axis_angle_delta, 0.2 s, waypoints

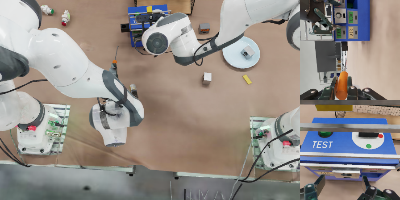R 392 59 129, 63 9 -77, 15 -99 1, 69. L 216 202 139, 97 14 -17, -17 -2 -98, 17. Camera -250 19 1061, 34 2 -94, 6 -100 0

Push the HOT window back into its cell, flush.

right position: -2.0 -5.4 0.6; rotation: 0.03 -0.06 -1.00 1.1; gripper: 7.8
left rotation: -0.64 -0.59 0.49 0.1; gripper: 0.0
